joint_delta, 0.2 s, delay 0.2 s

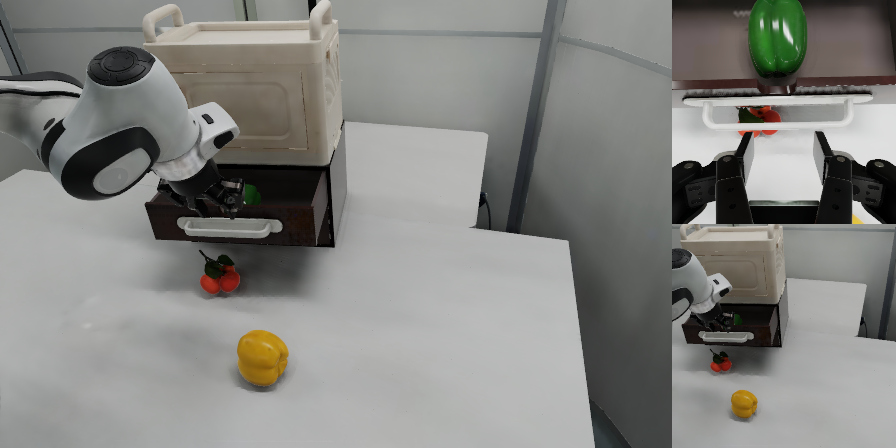R joints -8 3 0 -112 21 142 -39, 679 -61 225, 46 16 -87, 29 -96 -2, 50. Camera 144 -566 662, 74 38 -56, 43 -90 -5

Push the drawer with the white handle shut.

R511541508435554615436499
